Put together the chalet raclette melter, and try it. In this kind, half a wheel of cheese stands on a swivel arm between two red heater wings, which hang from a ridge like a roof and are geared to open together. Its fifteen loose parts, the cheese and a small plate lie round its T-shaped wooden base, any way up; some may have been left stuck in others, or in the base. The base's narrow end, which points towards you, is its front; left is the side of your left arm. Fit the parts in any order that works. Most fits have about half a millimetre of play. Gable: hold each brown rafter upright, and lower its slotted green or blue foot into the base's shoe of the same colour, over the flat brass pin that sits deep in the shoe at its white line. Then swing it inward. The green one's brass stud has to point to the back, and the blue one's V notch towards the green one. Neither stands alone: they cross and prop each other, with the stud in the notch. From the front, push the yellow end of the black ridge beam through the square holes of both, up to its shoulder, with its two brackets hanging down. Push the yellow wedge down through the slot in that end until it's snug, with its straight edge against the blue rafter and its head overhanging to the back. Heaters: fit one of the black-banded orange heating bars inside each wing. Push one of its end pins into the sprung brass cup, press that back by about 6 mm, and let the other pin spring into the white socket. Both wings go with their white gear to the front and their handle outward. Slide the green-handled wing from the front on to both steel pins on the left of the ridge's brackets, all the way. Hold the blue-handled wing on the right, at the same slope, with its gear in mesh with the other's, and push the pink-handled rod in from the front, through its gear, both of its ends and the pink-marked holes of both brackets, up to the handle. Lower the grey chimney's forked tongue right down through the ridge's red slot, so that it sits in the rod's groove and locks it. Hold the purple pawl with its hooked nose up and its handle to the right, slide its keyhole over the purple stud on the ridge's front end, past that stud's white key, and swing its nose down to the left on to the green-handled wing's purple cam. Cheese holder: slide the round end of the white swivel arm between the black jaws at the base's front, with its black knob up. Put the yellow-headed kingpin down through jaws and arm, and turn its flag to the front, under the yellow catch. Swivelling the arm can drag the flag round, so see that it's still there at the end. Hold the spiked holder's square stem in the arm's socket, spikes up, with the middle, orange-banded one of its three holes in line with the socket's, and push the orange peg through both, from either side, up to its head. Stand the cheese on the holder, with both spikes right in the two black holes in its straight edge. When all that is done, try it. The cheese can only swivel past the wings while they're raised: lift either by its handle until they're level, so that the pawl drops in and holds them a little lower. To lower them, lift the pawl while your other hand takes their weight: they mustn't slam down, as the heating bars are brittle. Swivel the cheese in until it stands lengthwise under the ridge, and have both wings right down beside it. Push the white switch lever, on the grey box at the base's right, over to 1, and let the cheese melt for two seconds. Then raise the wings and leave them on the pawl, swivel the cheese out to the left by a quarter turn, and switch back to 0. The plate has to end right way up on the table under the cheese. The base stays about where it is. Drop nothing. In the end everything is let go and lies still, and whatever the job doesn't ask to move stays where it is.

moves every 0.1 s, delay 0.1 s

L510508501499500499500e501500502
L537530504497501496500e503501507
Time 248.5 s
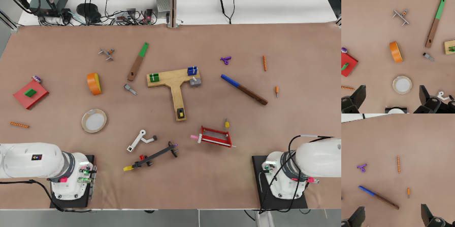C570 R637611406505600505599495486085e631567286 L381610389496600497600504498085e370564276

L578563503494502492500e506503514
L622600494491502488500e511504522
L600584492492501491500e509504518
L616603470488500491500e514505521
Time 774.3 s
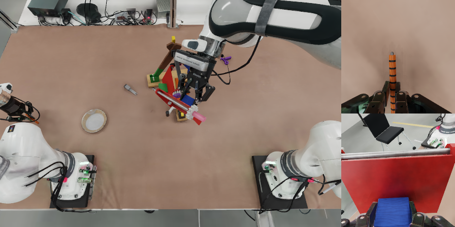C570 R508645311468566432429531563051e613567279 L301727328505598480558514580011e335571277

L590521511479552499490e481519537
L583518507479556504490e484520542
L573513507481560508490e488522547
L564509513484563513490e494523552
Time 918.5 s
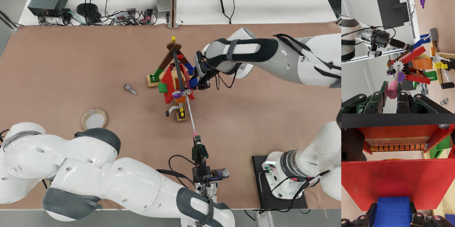C570 R521698365451587493482497598050e600573285 L520681292491495599482598504016e441611255

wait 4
L500500500500499500490
L499500502
L499501503
L499501504500498500490
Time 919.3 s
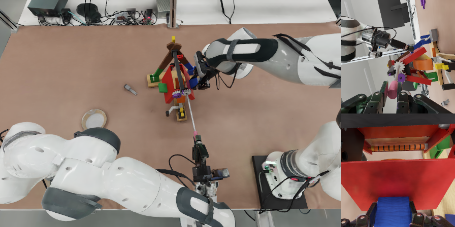C570 R521698365451587493482497598050e600573285 L520680292491494599483598504016e441611256

L498501506
L498501508
L498500507
L498500507
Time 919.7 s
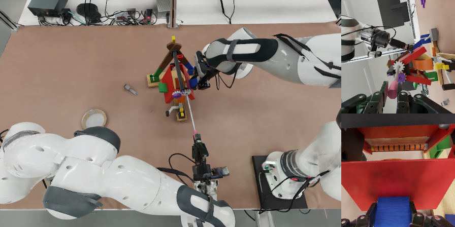C570 R521698365451587493482497598050e600573285 L520681294491495599482598504016e441611256

L498500506
L498500504
L498500502
L499499501
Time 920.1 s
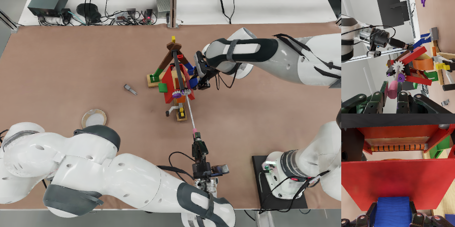C570 R521698365451587493482497598050e600573285 L520681295490495599482598504016e441611257

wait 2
L499500504
L498500507
L498500508
L498499509
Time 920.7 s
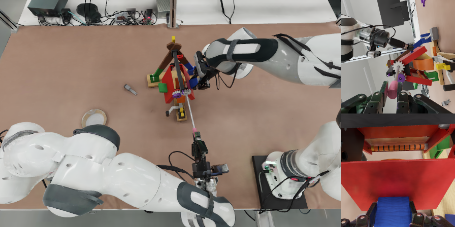C570 R521698365451587493482497598050e600573285 L520681296490494599482598504016e441611258

L498499509
L498499508
L498499509
L497500511
